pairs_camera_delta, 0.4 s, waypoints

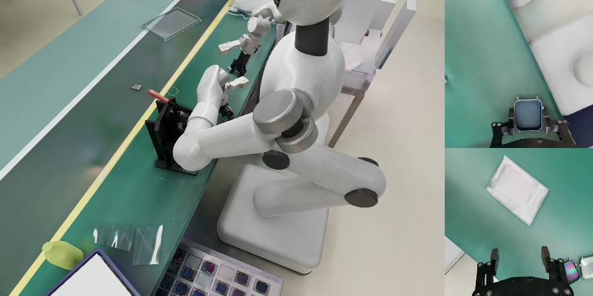R 62 -355 1269, -37 61 70, -41 -78 47, 61. L 20 -143 1208, 17 42 89, 70 58 -40, 38. Camera 1249, 0 -57 -82

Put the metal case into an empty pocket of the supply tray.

R: position x=+3 y=-12 z=+8 rotation rx=-0.4 ry=+5.3 rz=+8.9 grip=+1 | L: position x=+0 y=-14 z=-36 rotation rx=+1.0 ry=-0.1 rz=-1.2 grip=-11
